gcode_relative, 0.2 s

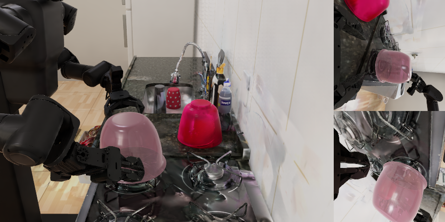R 385 -380 249, 55 62 -55, -9 70 70, 0. L 311 -17 214, 40 -85 -34, -91 -42 -4, 95. Camera 457 -1094 747, -1 91 -41, 100 1 0

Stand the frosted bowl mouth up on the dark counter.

T1 G91 G1 X-0.9 Y0.0 Z0.4 A-1.6 B-1.1 C3.4 S0.0
T2 G91 G1 X-0.9 Y-12.1 Z0.1 A0.1 B-0.4 C-0.9 S94.6
